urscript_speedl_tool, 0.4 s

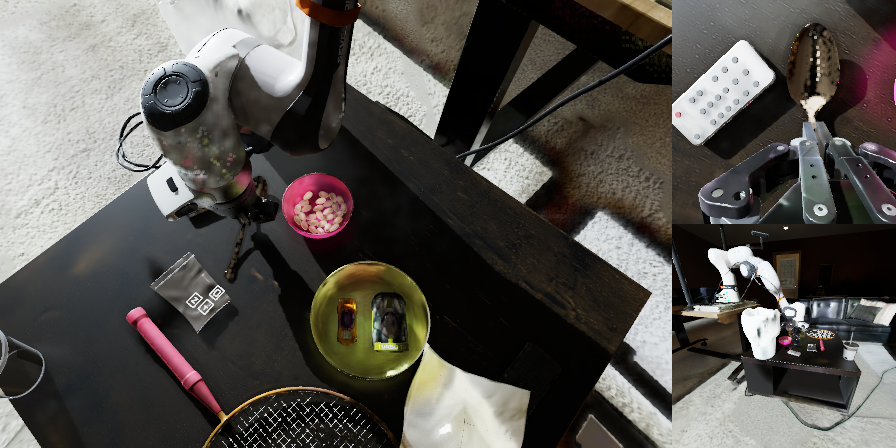R -153 661 345, 0 99 15, 97 4 -22, 7. Camera 682, 0 89 45, 100 0 0

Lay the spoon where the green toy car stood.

speedl(in_tool([-0.001, -0.001, 0.000, 0.01, 0.01, 0.00]), a=5)
rq_move(254)
